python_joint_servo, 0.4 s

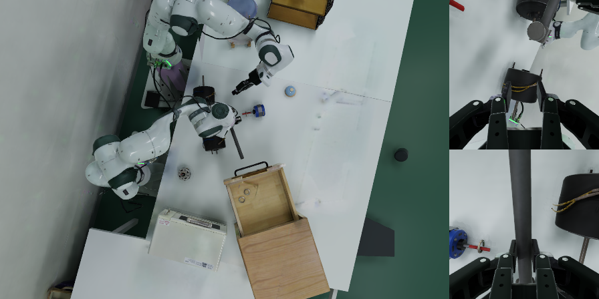R joints 54 10 -15 -110 -3 125 100, 483 8 158, 15 0 -99, -83 -54 -13, 21. L joints -1 23 -6 -100 -38 79 48, 466 189 158, -61 -59 -52, -36 -39 85, 39. Camera 503 -193 1554, -1 5 -100, 97 25 0
right.servo_j([0.946, 0.168, -0.265, -1.912, -0.053, 2.183, 1.744])
right.gripper.move(0.021)
left.servo_j([-0.019, 0.407, -0.105, -1.740, -0.665, 1.370, 0.843])
left.gripper.move(0.039)

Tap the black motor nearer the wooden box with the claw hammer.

right.servo_j([0.809, 0.350, -0.146, -1.838, 0.255, 2.205, 1.578])
right.gripper.move(0.000)
left.servo_j([-0.025, 0.401, -0.092, -1.770, -0.653, 1.393, 0.857])
left.gripper.move(0.040)
